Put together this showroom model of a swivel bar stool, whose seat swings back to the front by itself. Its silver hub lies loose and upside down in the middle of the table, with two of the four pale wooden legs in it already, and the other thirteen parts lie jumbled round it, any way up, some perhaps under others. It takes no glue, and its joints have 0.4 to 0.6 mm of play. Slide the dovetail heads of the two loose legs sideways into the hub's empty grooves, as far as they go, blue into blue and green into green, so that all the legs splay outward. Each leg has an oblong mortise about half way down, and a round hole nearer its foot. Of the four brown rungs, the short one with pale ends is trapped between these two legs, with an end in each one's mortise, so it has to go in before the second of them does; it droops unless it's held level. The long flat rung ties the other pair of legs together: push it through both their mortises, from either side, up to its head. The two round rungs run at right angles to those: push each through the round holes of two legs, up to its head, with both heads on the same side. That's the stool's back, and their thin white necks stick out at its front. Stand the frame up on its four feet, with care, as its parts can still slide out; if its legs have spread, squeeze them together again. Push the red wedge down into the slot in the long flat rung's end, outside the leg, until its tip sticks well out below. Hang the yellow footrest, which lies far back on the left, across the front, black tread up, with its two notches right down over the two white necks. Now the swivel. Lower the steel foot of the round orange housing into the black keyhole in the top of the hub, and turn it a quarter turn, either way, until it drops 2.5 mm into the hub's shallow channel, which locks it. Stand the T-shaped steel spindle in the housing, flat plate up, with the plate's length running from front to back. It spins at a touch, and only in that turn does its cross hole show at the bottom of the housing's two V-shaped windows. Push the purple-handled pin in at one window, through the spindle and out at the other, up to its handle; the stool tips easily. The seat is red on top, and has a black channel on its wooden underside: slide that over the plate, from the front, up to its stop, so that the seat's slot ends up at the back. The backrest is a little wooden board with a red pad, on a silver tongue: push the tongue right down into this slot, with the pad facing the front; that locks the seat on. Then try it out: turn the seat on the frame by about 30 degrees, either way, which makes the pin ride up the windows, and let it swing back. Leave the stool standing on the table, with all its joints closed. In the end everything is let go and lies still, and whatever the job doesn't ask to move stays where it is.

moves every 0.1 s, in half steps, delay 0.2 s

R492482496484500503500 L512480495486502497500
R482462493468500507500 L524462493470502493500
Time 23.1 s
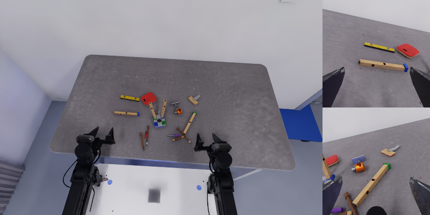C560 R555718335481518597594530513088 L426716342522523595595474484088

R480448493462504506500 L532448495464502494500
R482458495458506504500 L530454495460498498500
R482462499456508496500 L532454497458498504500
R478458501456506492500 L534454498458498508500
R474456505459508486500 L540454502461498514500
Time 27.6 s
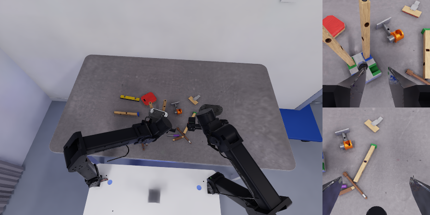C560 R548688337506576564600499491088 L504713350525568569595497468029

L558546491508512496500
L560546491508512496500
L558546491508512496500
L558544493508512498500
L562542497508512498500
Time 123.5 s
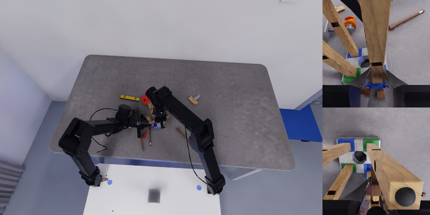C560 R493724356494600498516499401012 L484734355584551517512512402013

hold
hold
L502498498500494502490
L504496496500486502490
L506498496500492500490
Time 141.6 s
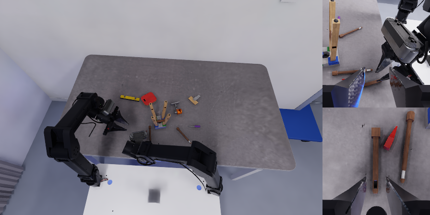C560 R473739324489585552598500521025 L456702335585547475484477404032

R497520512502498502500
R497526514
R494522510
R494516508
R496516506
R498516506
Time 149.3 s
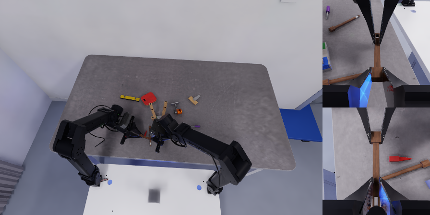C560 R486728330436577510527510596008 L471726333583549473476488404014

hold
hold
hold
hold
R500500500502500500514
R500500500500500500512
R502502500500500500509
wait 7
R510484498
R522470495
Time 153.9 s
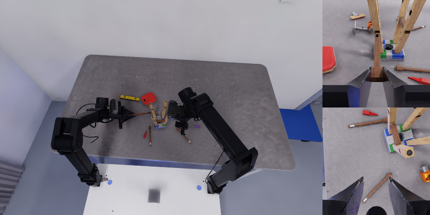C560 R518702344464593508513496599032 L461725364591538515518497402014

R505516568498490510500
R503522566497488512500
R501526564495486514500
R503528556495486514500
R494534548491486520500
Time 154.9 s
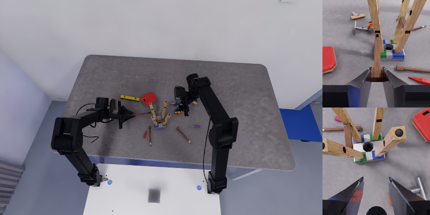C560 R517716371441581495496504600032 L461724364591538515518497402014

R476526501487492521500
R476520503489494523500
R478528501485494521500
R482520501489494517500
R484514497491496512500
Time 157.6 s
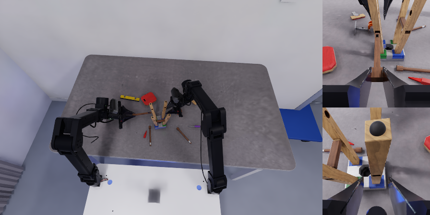C560 R504729372425562479486516598032 L461724364591538515518497402014

R492506500
R494506498
R492510498
R488510499
R490506500
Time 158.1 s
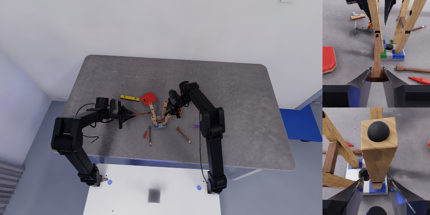C560 R502731371425562479485516598032 L461724364591538515518497402014

R496504500502500500468
R500502502502500500468
R500500502502500500481
R500500502500500500487
R500500502500500500487
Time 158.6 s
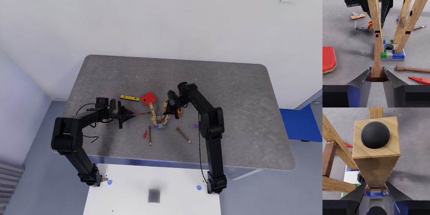C560 R500732371425562479485516598013 L461724364591538515518497402014

R502500500502500500487
hold
hold
hold
hold
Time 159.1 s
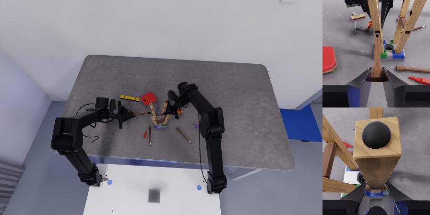C560 R500732371424562479485516598013 L461724364591538515518497402014

L504500502500502498490
L510500504
L514500503
L514502501
L512504501
L514504501
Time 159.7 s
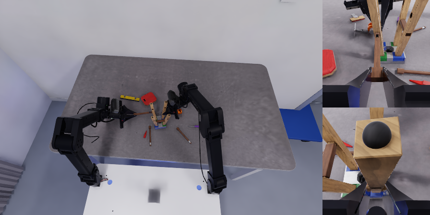C560 R500732371425562479485515598013 L463724365592537515517498401014

L512504499
L506502500
hold
hold
hold
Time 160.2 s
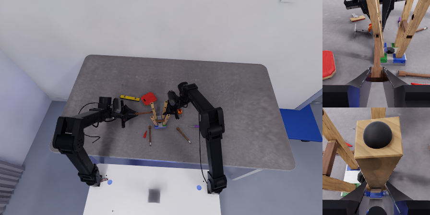C560 R501732371425562479485515598013 L464724366591538515517498402014

hold
hold
hold
hold
hold
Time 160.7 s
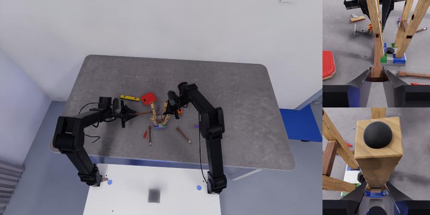C560 R501732371425562479485515598013 L464724366592537515517498401014

L506500502
L512500503500502500490
L512500505
L512500507500504500490
L514500507
L514500505500504500490
L508500504
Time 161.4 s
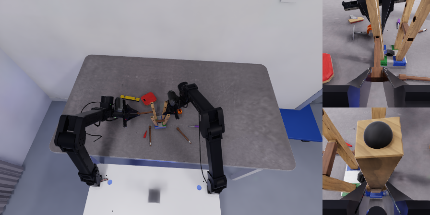C560 R501732371425562479485515598013 L467725366592537513515497401014

L504500502
L504500502
L504500500
L504500500
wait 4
L510502502
L516502501
R496500498 L522502503
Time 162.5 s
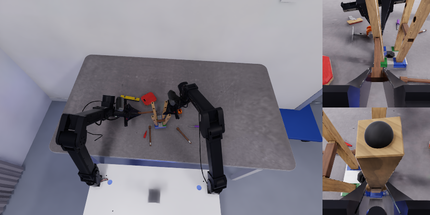C560 R501732371425563479486515598013 L468724367592537512514497401014

R492500498 L522500503
R488500497 L524500503500502498490
R484500493 L518500501
R482498493496498504490 L520500499
R482500491496496504490 L524498499
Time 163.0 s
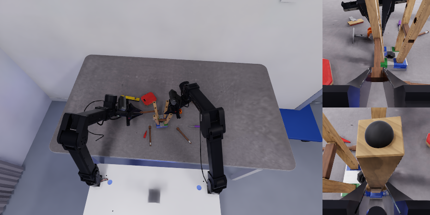C560 R503732372426564481487515598013 L471725368592536512514497401014

R480498491498496506490 L526498499
R477498489498496506490 L524498497
R475500487498496506490 L522498497
R473498487498494506490 L520498497
R471498487496494506490 L518498495
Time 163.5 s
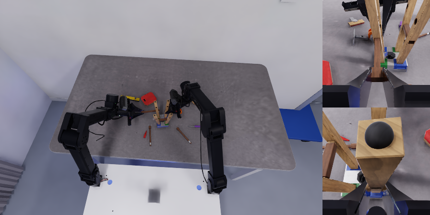C560 R505732373426565482489515598013 L473725369592536513515497401014

R471498487496494506490 L518498495
R469498485496494508490 L516498495
R469498485496494508490 L516498495
R469498485496494508490 L516498495
R469498485496494508490 L516498495
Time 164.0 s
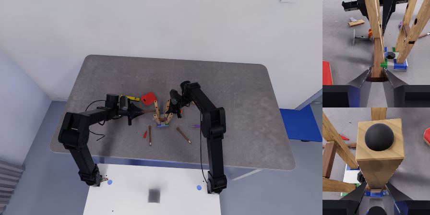C560 R505732373427565482489515598013 L473725369592536513515497401014

R469498485496494508490 L516498495
R469498485496494508490 L516498493
R469498485498494508490 L516498495
R469498485498494508490 L516500495
R469498485496494508490 L516498495
R469498485496494508490 L506496502502506502490
R469498485496494508490 L496492508502510506490
R469498485496494508490 L496494510502510502490
R483500489496498506490 L490500508502508498490
L490502510502502494490
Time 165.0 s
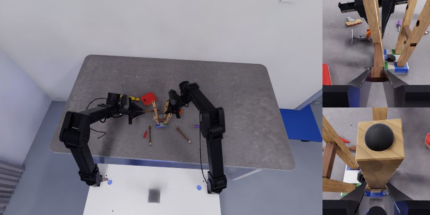C560 R502732372426564480486514598013 L474724369592538509511497401014

L492504508502498492490
L494504504502494494490
L496504502502492496490
L496502500500490502490
L496498500500490506490
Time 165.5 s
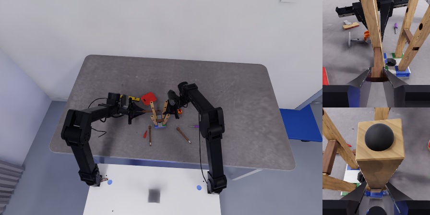C560 R501732371425562480486515598013 L474725369594533507509497400014

L494496504500494508490
L494494508500498508490
L492494510500502506490
L489496515502504504490
L489500515504502498490
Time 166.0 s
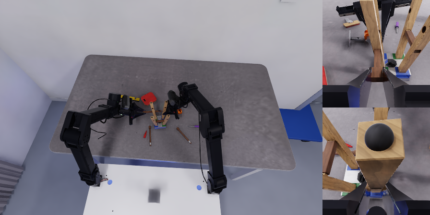C560 R501732371424562479486516598013 L475724369592538508510496401014

L491504514504500494490
L492502510504496496490
L494500506504492500490
L494500506502492502490
L492500508502494502490
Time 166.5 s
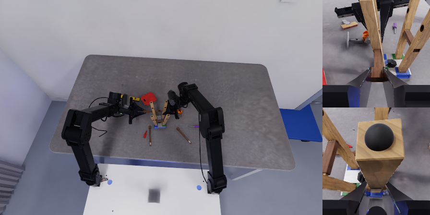C560 R501732371424562479486516598013 L475725369593535506508496400014

L490500508
L488500509
L488500509
L490500508
L492500506
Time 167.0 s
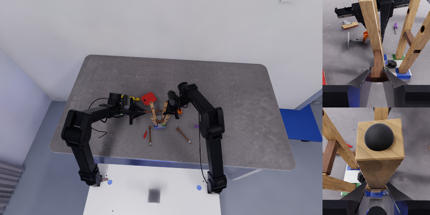C560 R501732371424562479486516598013 L476725369593536507509497400014

L494500506
L494500506
L496500504
L496500504
L498500504
L498500504
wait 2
L506500500500498498490
L512500495498500496490
L512500495
L516498495
L518498495
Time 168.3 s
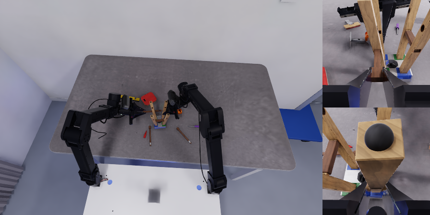C560 R501732371424562479486516598013 L475725369593535509511496401014

L520498495
L522500495
L524500497
R494500496 L526500497
R494500496 L524500495
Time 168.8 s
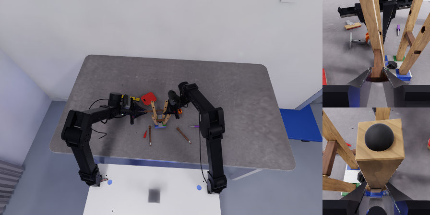C560 R501732372425563480487515598013 L477725370593535509511495401014

R492500496 L520500495
R492500494 L520500493
R492500494 L518500493
R492500494 L518500493
R492498494 L518500493
R492498494 L518500493
R492498496 L518500493
R492498496 L518500493
R492498494 L518500493
R492498496 L516500493
R492498496 L516500493
R492498496 L516500493
R492498494 L516500493
R492498496 L516500493
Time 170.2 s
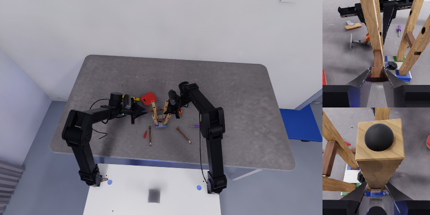C560 R502732372425563480487515598013 L478725370593535509512495401014

R492498496 L516500493
R492498496 L516500493
R492498494 L510500496
R492498496 L506498498504506500490
R492498496 L502498498504506500490
R492498494 L504498496
R492498496 L504498496
R496498496 L506498498
R496498496 L506498498
L504498498
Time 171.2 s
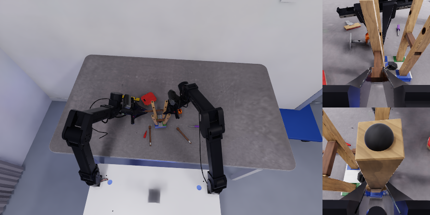C560 R501732372425563480487515598013 L478725370593535509511496401014

L504498498
L504498498
L504498498
L504498498
L504498498
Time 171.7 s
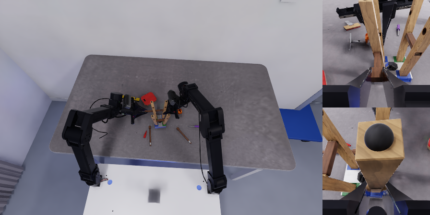C560 R501732372425563480486515598013 L478725370593535508510496401014

L504498498
L504498498
L504498498
L504496498
L506494498500500502490
L506496498
L508498496
L508500496
L510502496
L510502498
L510502500
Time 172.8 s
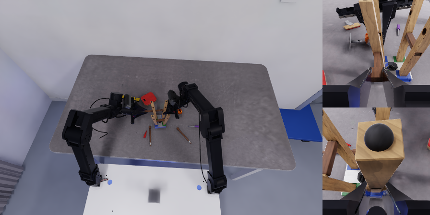C560 R501732372425563480486515598013 L478725370593535508510496401014

L510500502
L512498501
L512496501
R496498496 L512496499
R496498496 L512496497
R496498496 L514496495
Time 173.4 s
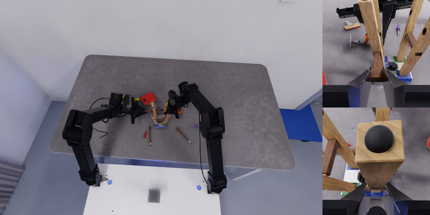C560 R501732372425563480487515598013 L478725370593535508510496401014

R496498496 L514498495
R494498496 L514500495
R494498496 L514500497
R494498496 L514498497
R494498496 L514498497
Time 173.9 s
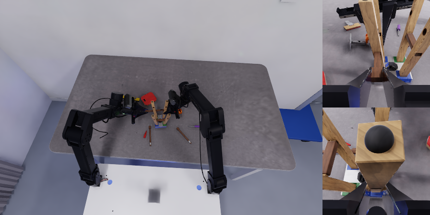C560 R502732372425563480487515598013 L478725370593535508511496401014

R494498496 L514498497
R492498496 L514498497
R492498496 L514498497
R492498496 L512498497
R492498496 L512498497
R492498496 L514498497
R492498496 L514498497
R492498496 L512498497
R492498496 L514498497
R492498496 L514498497
R494498496 L512498497
R492498496 L512498497
R492498496 L506498498
R492498496 L502500496
R492498496 L496500496
R492498496 L490500494
R494498496 L486502495
R496498496 L488502497
L492500498
L494500498
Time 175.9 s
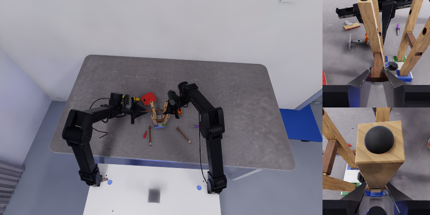C560 R501732371425563480486515598013 L477725370593535508510497401014

L494500498
L494500498
L494500498
L494500500
L496500500
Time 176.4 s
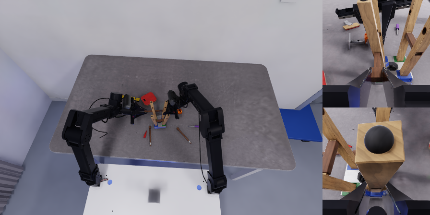C560 R500732371424562479486516598013 L477725370593535508509497401014

hold
hold
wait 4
L494500500
L490498498
L486498497
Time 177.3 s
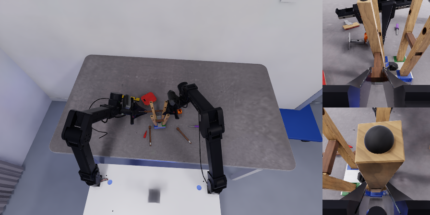C560 R500732371424562479486516598013 L477725369593536508510496401014

R504500504 L484498497
R506502506 L488500499
R506502506 L492500502
R508502508 L492500504
R508502506 L492500502
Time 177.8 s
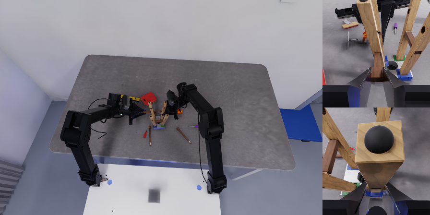C560 R499732370424561478485516597013 L475724368593536507509496400014

R506502506 L494500502
R504502504 L494500502
hold
hold
hold
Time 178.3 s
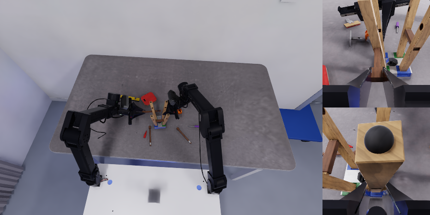C560 R501732371424562479486517598013 L474725369593536508510497401014

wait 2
L506498500
L512500499
L516500499
L518500499498502498490
L512502499
L510502500
L510502500
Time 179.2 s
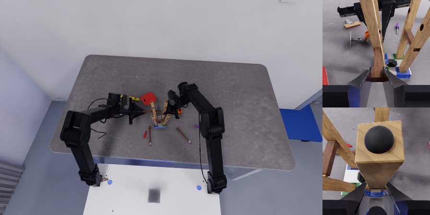C560 R501732371425562479486516598013 L475724369593536508511496401014

L510502500
L508500500
L508502500
L508502500
L506500500
L504500500
L504500498
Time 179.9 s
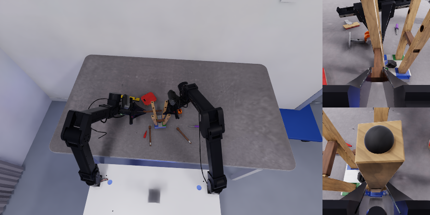C560 R501732371425563480486516598013 L476724369593535508510496401014

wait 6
L500496498502500506490
L498492498503498512490
L498496502502504506490
L492500508500508496490
R508500502 L490504506499506488490
R508500502 L490508500499500486490
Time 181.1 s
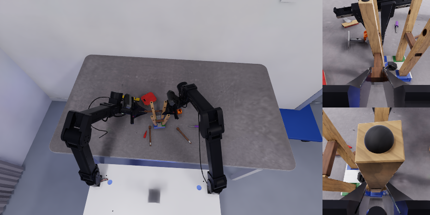C560 R500732371424562479486515598013 L477724370592538505507496400014

R506500500 L494506496502492490490
R506500500 L496504492500486494490
R504500502 L496498494500484504490
L496494496498486510490
L494492500497494512490
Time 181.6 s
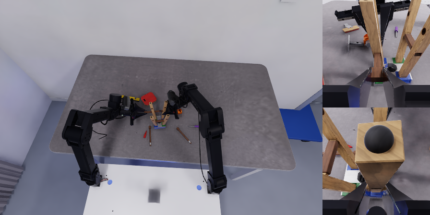C560 R500732371424562479485515598013 L477725369594532509510497401014

L492490502497502512490
L488494509498508508490
L486498511500512502490
L490502508500510492490
L490508502499506488490
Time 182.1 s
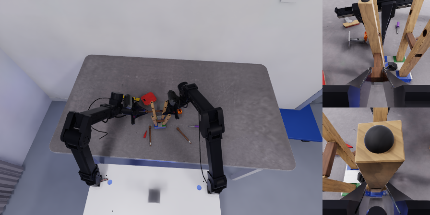C560 R501732371424562479486516598013 L478724369592539508510496401014

L492504498502498492490
L496498492500490498490
L496498494498492502490
L494498498
L490500500
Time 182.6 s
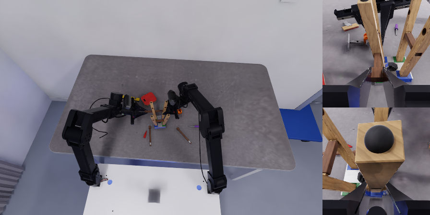C560 R501732371424562479486516598013 L478725369593535508509498400014

L490500500
L490500498
L492498498
L494498498
L496498498
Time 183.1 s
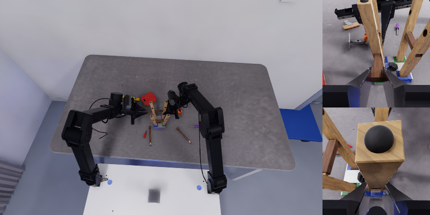C560 R500732371424562479486516598013 L478725369593536508510497401014

hold
hold
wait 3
L504496498500500498490
L508494498500500496490
L510496496
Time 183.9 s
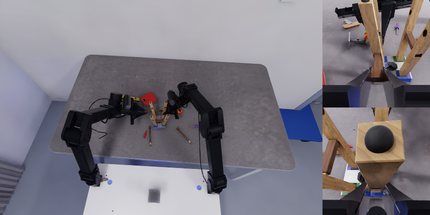C560 R500732371424562479485516598013 L477725369593536508510496401014

L508498496
L508500498
L508504498
L508504502
L508504504
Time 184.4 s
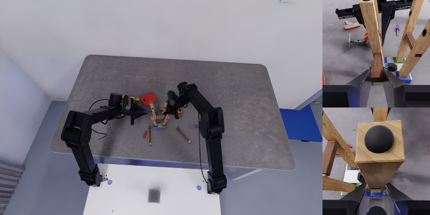C560 R500732371424562479485516598013 L477724369593535509511496401014

L508502504
L508500506
L508496504
L508494500
L510496498
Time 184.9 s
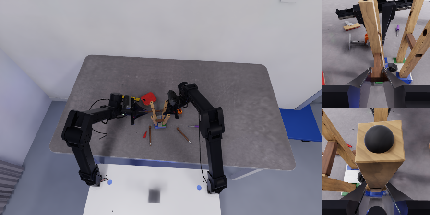C560 R501732371424562479486516598013 L478725369593535509511496401014

L510496496
L510498496
L512502495
L512500499
L512498501
